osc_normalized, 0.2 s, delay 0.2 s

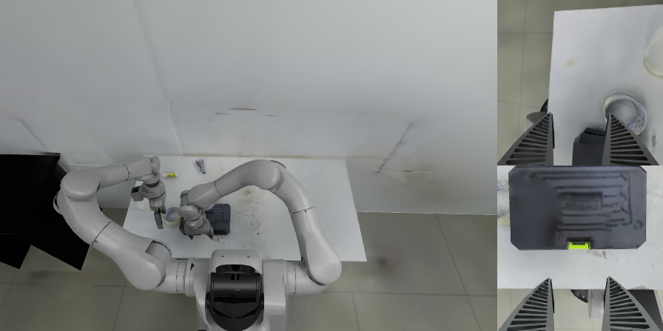R 273 183 123, 0 0 -100, 2 -100 0, 80. L 347 375 143, -24 3 -97, 97 8 -24, 79. Camera -181 -31 1353, 57 0 -82, 1 -100 1

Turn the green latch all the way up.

done
